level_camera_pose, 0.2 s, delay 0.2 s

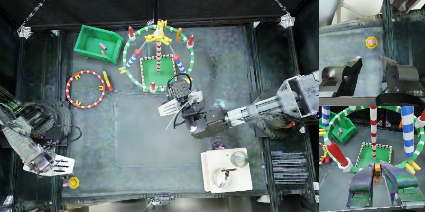R 46 847 250, -32 50 81, 93 0 36, 7. L -338 894 -51, -1 97 -25, -100 1 6, 35. Camera 1052, 0 98 21, 100 0 0
R512712312468550581593500536007 L415724237499597475400501506035

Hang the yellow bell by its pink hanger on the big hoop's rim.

R512712312468550580593501536027 L415724237499597475400501506034
